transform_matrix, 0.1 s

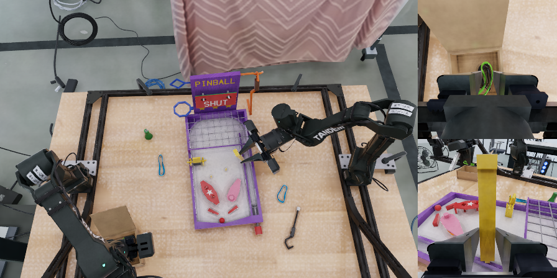R 48 -76 98, -37 87 -33, 90 42 8, 22. L -208 280 83, 28 5 -96, 16 -99 0, 17. Camera -312 22 997, 43 1 -90, -2 -100 -2
right matrix: -0.204 0.905 -0.375 0.048 0.266 0.419 0.868 -0.076 0.942 0.077 -0.326 0.098; gripper: 0.022
left matrix: 0.947 0.162 0.276 -0.208 0.155 -0.987 0.049 0.280 0.280 -0.004 -0.960 0.083; gripper: 0.017

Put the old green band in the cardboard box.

right matrix: -0.203 0.904 -0.376 0.048 0.266 0.420 0.868 -0.076 0.942 0.076 -0.326 0.098; gripper: 0.019
left matrix: 0.947 0.168 0.274 -0.209 0.161 -0.986 0.049 0.279 0.279 -0.002 -0.960 0.056; gripper: 0.010
